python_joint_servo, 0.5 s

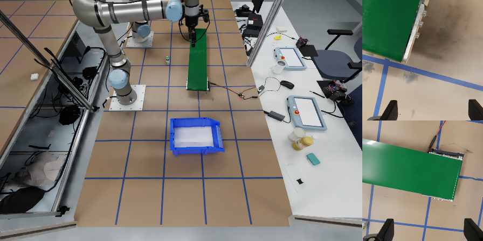R joints 96 -91 89 -92 -93 -2, 488 -199 358, 7 -3 -100, 14 -99 4, 87. L joints -59 -96 -123 -49 91 104, 459 494 92, 0 0 -100, -96 -28 0, 87. Camera 428 -1110 986, -1 48 -88, 100 0 -1
right.servo_j([1.680, -1.596, 1.552, -1.604, -1.617, -0.032])
right.gripper.move(0.087)
left.servo_j([-1.036, -1.684, -2.144, -0.858, 1.583, 1.815])
left.gripper.move(0.087)

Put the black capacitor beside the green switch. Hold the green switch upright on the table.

left.servo_j([-0.730, -1.694, -2.135, -0.848, 1.570, 2.047])
